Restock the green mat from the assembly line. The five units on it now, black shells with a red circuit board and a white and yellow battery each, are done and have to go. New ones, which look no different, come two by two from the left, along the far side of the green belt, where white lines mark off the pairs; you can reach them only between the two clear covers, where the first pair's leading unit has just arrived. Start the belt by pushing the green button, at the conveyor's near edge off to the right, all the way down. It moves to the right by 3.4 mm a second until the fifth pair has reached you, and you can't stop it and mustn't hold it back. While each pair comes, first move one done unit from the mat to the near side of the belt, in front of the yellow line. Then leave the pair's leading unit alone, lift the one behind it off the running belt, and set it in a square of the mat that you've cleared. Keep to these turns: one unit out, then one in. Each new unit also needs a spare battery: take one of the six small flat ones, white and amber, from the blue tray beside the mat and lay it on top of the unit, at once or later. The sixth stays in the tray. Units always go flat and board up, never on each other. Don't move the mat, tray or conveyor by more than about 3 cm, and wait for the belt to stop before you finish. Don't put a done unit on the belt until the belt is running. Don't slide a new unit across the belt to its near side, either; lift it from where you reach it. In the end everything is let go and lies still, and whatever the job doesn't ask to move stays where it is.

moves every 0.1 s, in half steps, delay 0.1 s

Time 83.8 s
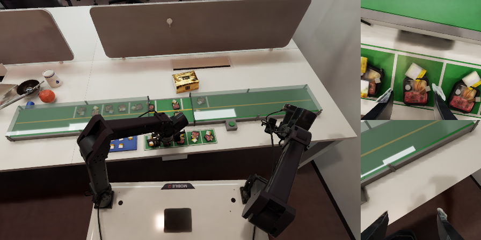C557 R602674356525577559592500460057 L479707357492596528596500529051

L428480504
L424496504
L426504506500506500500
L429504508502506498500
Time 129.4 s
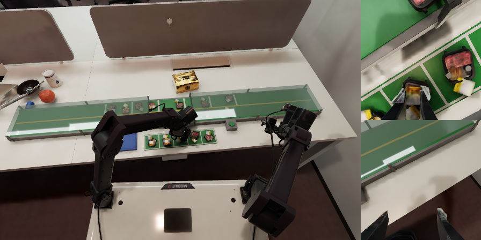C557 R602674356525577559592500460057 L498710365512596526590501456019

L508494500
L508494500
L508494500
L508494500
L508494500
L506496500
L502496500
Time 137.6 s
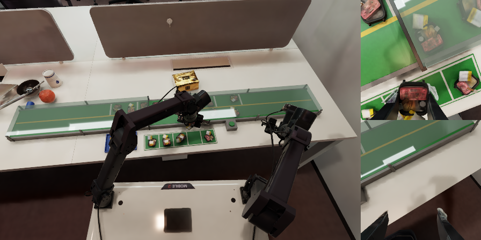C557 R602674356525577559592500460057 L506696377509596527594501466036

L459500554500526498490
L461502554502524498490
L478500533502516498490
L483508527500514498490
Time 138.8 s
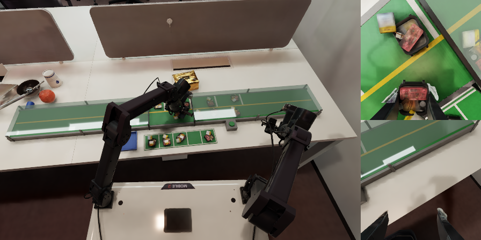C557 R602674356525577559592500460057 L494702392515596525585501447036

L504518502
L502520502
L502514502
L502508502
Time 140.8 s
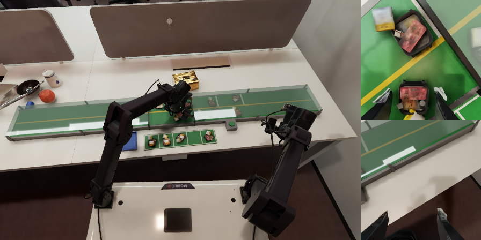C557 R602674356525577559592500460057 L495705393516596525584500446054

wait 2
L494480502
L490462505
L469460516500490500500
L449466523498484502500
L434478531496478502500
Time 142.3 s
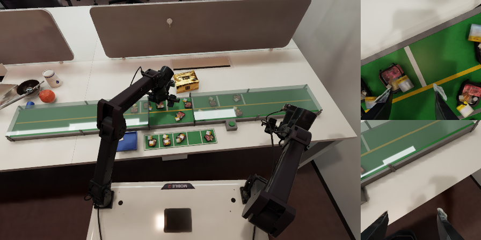C557 R602674356525577559592500460057 L475697403508597523595499470054

L480502509498494502500
L482502507
L484502507500496500500
L484500507
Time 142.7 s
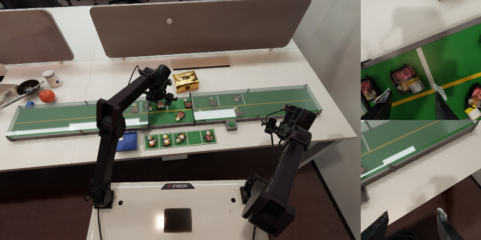C557 R602674356525577559592500460057 L471698405506597522597500474054

L484500507500496500500
L490500505
L496500502
hold
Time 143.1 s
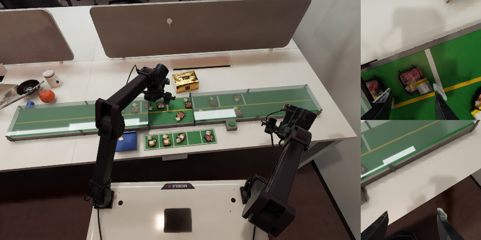C557 R602674356525577559592500460057 L469698406506597523597500475054

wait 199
L502506506500488500500
L503512514500474500500
L503516516498464500500
L503518510498460500500
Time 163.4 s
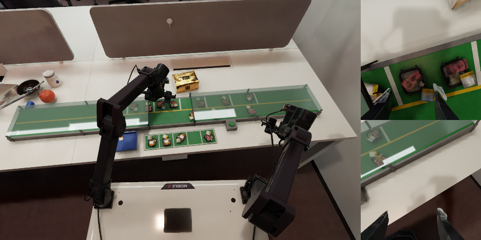C557 R602674356525577559592500460057 L470699408504597523599499488054

L502518506498460500500
L502516506500464502500
L500512504500476502500
L498514502500486502500
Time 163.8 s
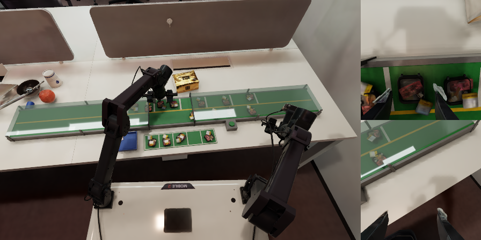C557 R602674356525577559592500460057 L470702409499597523600499507054

L498514502500494502500
L498518502
L498520502500496502500
L500514502
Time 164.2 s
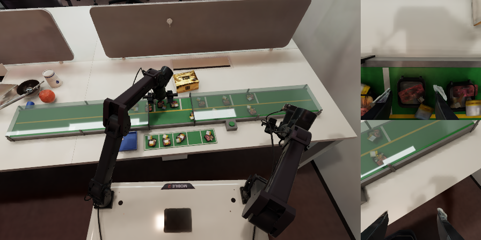C557 R602674356525577559592500460057 L470704409498597523599499511054

L500506502
L498504502
L498504500
L498504500
L498504500
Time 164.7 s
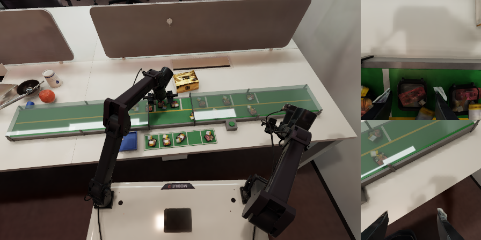C557 R602674356525577559592500460057 L470705410498597523599499512054

hold
hold
L502502500500500500468
L502502500500500500468
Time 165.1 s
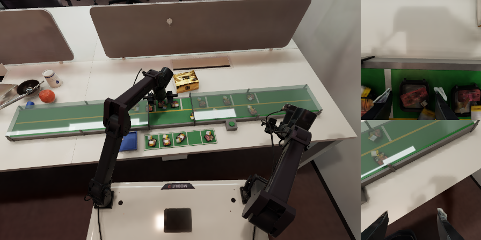C557 R602674356525577559592500460057 L470705410497597523599500513048

L504502500500500500480
L502500500500500500487
L502500500500500500487
L502500500500500500487
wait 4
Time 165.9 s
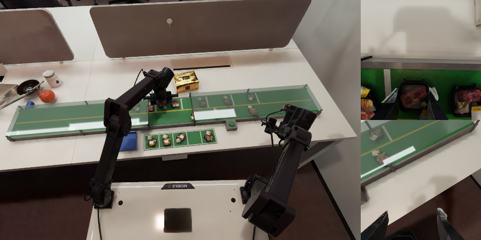C557 R602674356525577559592500460057 L471705410497597523599500513036

L504482494
L511464487498502500490
L530460470500504500490
L544468454500506500490
L553476445500508498490
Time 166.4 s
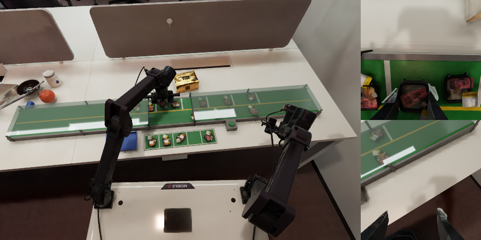C557 R602674356525577559592500460057 L474701406497597522599500511036

L555478445500506498490
L553480449502506498490
L551484449502506498490
L551482449502508498490
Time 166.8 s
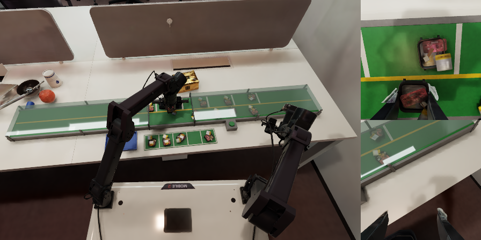C557 R602674356525577559592500460057 L486699394498598521600501505036

L553480451504508498490
L553482451502508498490
L553482449502508498490
L551482449502508498490
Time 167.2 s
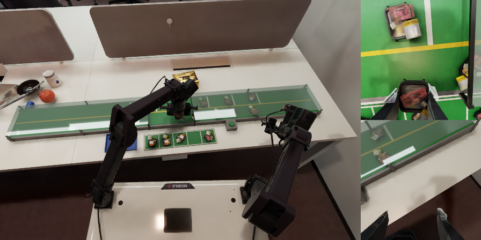C557 R602674356525577559592500460057 L495697386500598522600500499036

L549482448502508498490
L549484446502508498490
L549484446500508498490
L549498450500508498490
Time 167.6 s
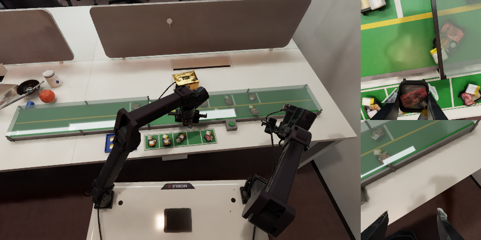C557 R602674356525577559592500460057 L505696376501598522600500493036

L546514454502506498490
L532540470502506500490
L519548485
L510542497502502500490
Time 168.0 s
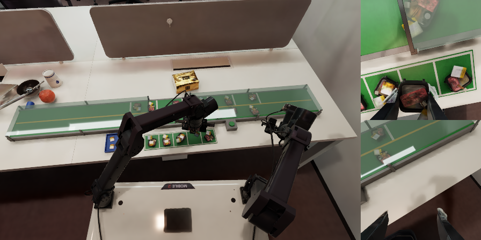C557 R602674356525577559592500460057 L513700367503598522599500488036

L506532502
L506526502502502498490
L504522502
L504518502
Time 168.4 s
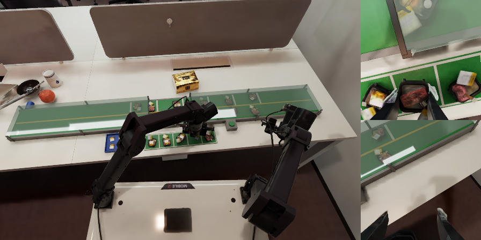C557 R602674356525577559592500460057 L513707367503597522599500488036

L504514502
L502514500
L500514500
L500514500
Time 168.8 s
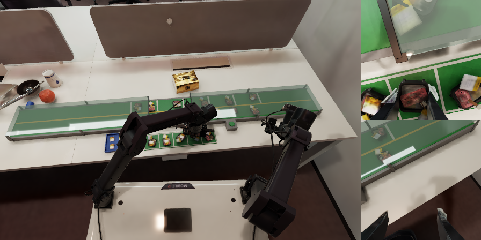C557 R602674356525577559592500460057 L513710367503597522599500487036

L502512502
L502508502
hold
hold
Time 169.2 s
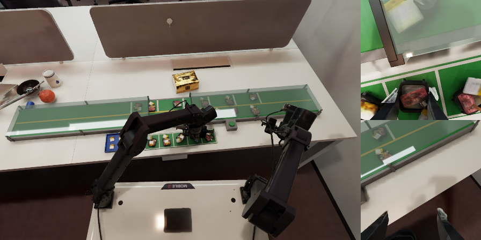C557 R602674356525577559592500460057 L514712367503597523599500487036

hold
L500500502500502500517
L500498500500502500517
L500498500500502500512
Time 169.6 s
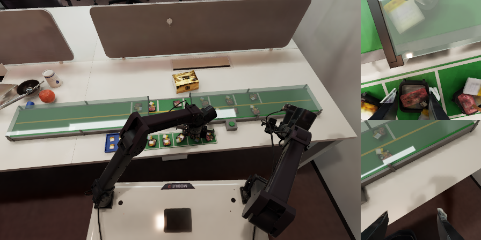C557 R602674356525577559592500460057 L514712368503597523599500487050

hold
hold
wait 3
L498478500
L494458500
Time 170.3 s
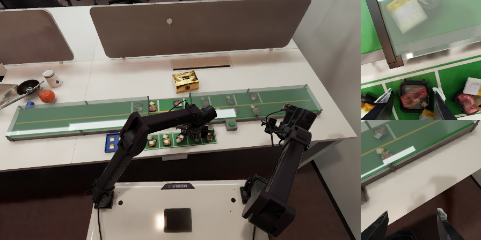C557 R602674356525577559592500460057 L513712367503597523599500486051

L474448497500496498500
L454448496500492498500
L438468495500492500500
L430488494500490500500
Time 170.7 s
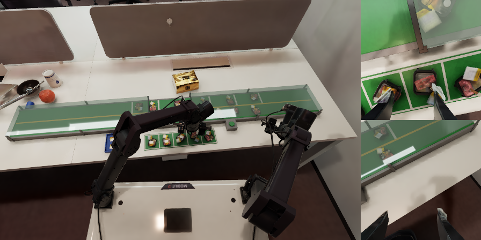C557 R602674356525577559592500460057 L506703367503597523599500489051

L430498496502490500500
L434498499504490498500
L434498499504490496500
L432498500504490498500
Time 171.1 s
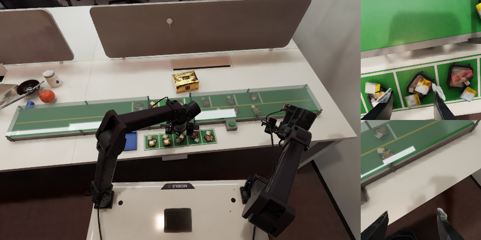C557 R602674356525577559592500460057 L494703365501597523600500495051

L434498501504490498500
L434500501504488498500
L432500498504488500500
L432500500504488500500
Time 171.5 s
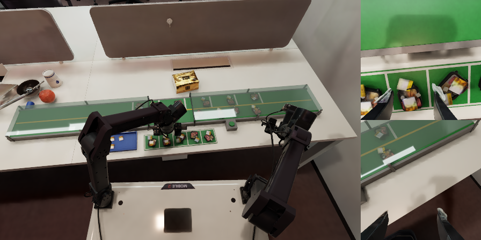C557 R602674356525577559592500460057 L479704364499597524600500503051

L430500498504490500500
L430502498504488500500
L430502498504488500500
L430502500504488500500
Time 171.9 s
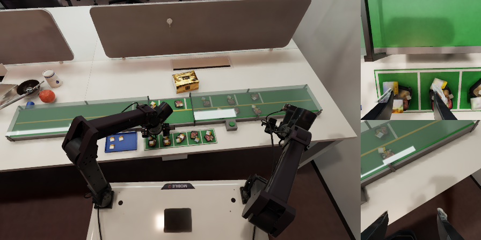C557 R602674356525577559592500460057 L465704363497597525599500511051

L430500500504490500500
L430500498504490500500
L430502496504490500500
L432502496502492500500
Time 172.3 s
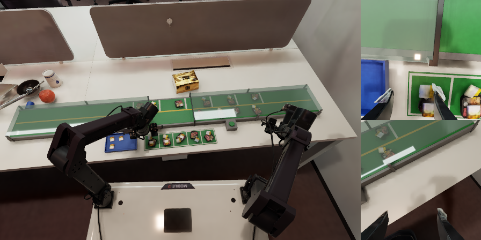C557 R602674356525577559592500460057 L453705362495596527598500518051

L432502496502492500500
L432502496502492500500
L434504497502492500500
L444504497
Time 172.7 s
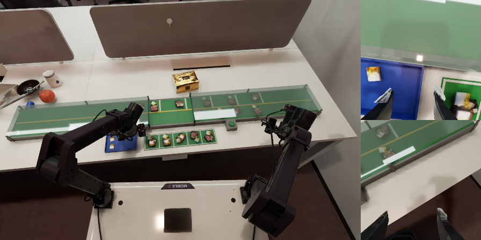C557 R602674356525577559592500460057 L439705361493596527597501524051

L460502500502498498500
L468502500
L472502499502498498500
L476500499
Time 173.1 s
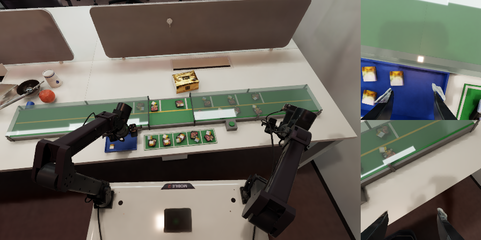C557 R602674356525577559592500460057 L429706360492596528596500527051

L480500499
L484500501500498500500
L486502499
L488502499
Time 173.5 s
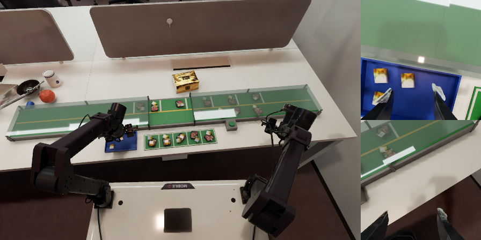C557 R602674356525577559592500460057 L426706360492596528596500529051

L486502499
L486500501
L492500502
hold
